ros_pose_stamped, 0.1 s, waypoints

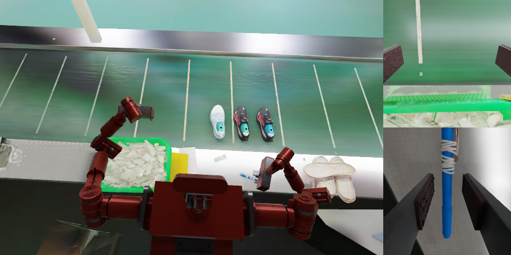R 237 -345 15, 3 5 -100, 97 -26 1, 28. L 503 316 181, 28 -1 -96, 0 -100 1, 94. Camera -109 26 1298, 46 1 -89, 5 -100 1
right_pose: {position: {x: 0.2371, y: -0.3448, z: 0.0152}, orientation: {x: -0.793, y: -0.609, z: -0.026, w: 0.011}}
right_gripper: {position: 0.0283}
left_pose: {position: {x: 0.5030, y: 0.3163, z: 0.1809}, orientation: {x: 0.990, y: 0.000, z: 0.139, w: 0.005}}
left_gripper: {position: 0.0940}

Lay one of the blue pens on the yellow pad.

right_pose: {position: {x: 0.2363, y: -0.3450, z: 0.0140}, orientation: {x: -0.792, y: -0.610, z: -0.021, w: 0.015}}
right_gripper: {position: 0.0276}
left_pose: {position: {x: 0.5026, y: 0.3132, z: 0.1805}, orientation: {x: 0.990, y: -0.003, z: 0.139, w: 0.006}}
